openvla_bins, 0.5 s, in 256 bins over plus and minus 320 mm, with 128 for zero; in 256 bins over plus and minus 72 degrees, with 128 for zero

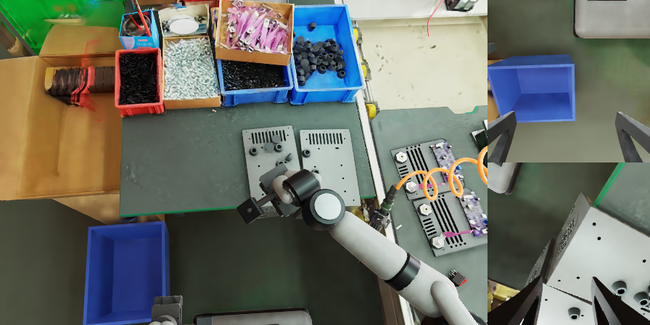R 83 87 822, -5 33 94, -54 -80 26, 42. L -184 412 876, -3 33 94, 5 94 -33, 89. Base. Camera 907, 5 -32 -94

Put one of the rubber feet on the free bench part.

128 128 128 128 128 128 119 128 128 128 128 128 128 253 136 133 128
